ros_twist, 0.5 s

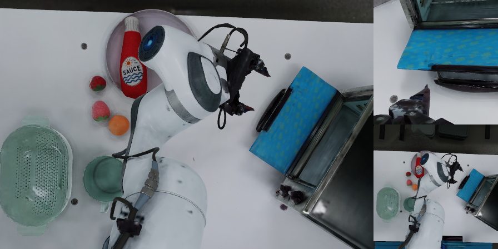R 630 -192 141, -13 -67 -73, -91 38 -18, 84. Camera 501 25 1053, 5 -3 -100, 2 -100 3

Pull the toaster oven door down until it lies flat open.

finished: true
